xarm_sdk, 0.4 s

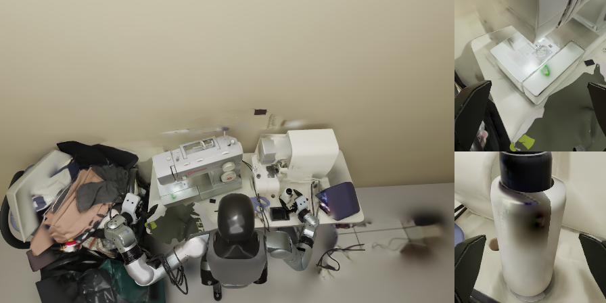R 263 -262 54, 83 50 -26, 51 -86 0, 82. L 149 357 256, 74 -37 -56, -42 -91 3, 82. Camera -132 46 1182, 49 0 -87, 3 -100 2
right.set_servo_cartesian([262.6, -261.8, 54.5, -179.0, -75.1, 29.9])
right.set_gripper_position(850)
left.set_servo_cartesian([148.8, 356.5, 256.1, 177.1, -55.9, -22.6])
left.set_gripper_position(850)

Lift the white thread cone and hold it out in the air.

right.set_servo_cartesian([269.7, -249.2, 24.9, -178.3, -74.5, 30.1])
right.set_gripper_position(426)
